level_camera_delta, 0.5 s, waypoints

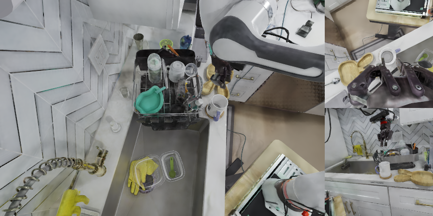R 254 526 382, 38 91 -17, -62 11 -78, 35. Camera 765, 0 89 45, 100 0 0

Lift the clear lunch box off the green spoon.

R414531357511441474501
